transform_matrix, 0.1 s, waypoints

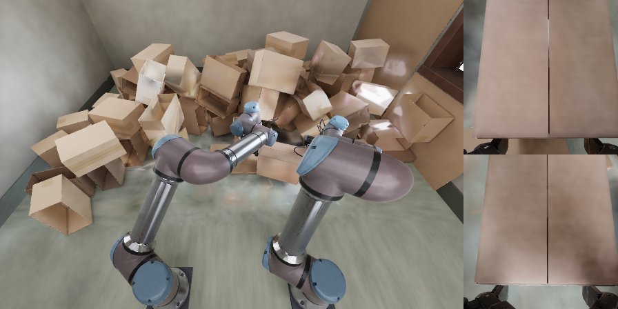R 584 -401 197, 7 19 -98, 94 -35 0, 87. L 682 -141 191, -7 -19 -98, -94 35 0, 88. Camera -100 6 1046, 66 2 -75, -1 -100 -3
right matrix: 0.346 0.936 0.072 0.584 0.916 -0.353 0.192 -0.401 0.205 -0.001 -0.979 0.197; gripper: 0.087
left matrix: -0.345 -0.935 -0.075 0.682 -0.917 0.353 -0.186 -0.141 0.201 0.004 -0.980 0.191; gripper: 0.088

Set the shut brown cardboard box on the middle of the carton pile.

right matrix: 0.342 0.937 0.071 0.602 0.918 -0.349 0.191 -0.367 0.204 0.000 -0.979 0.195
left matrix: -0.354 -0.933 -0.071 0.698 -0.913 0.361 -0.189 -0.109 0.202 -0.002 -0.979 0.193
